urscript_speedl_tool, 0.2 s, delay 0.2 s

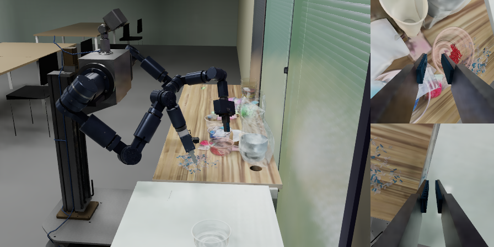R 39 720 1514, 35 93 7, 18 1 -98, 11. L 228 744 1945, 9 89 -44, -59 -31 -75, 24. Camera 854, 0 34 94, 100 0 0

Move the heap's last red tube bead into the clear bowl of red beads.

speedl(in_tool([0.002, -0.003, 0.000, 0.00, 0.00, 0.00]), a=5) # right
rq_move(223) # right
speedl(in_tool([0.000, 0.000, 0.000, 0.00, 0.00, 0.00]), a=5) # left
rq_move(188) # left
